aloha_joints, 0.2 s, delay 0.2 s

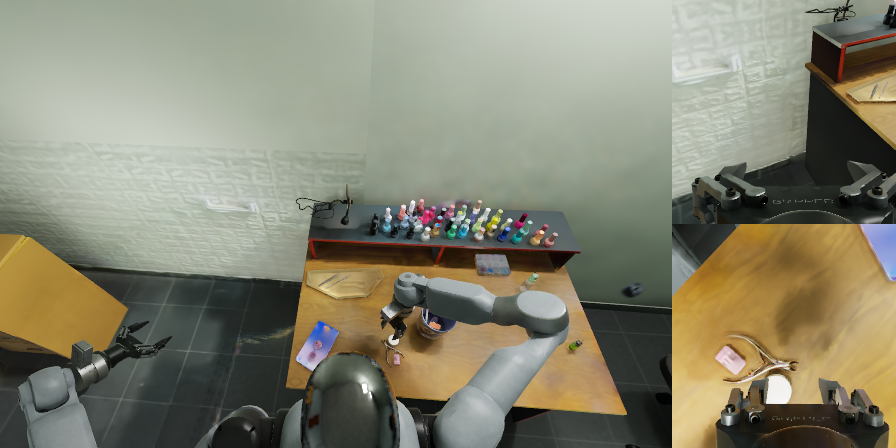R joints 30 43 -89 108 16 -16 -61, 360 -155 67, -11 15 -98, 81 59 0, 52. L joints 135 -39 -113 -91 -41 24 75, 307 589 284, 73 -39 -57, -47 -88 0, 102. Camera -69 2 1272, 62 2 -78, 0 -100 -3
[2.354, -0.685, -1.967, -1.591, -0.709, 0.416, 1.311, 1.00, 0.517, 0.757, -1.558, 1.890, 0.272, -0.277, -1.057, 0.51]

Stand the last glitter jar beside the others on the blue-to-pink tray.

[2.354, -0.685, -1.967, -1.591, -0.709, 0.416, 1.311, 1.00, 0.524, 0.712, -1.579, 1.892, 0.244, -0.251, -1.057, 0.52]
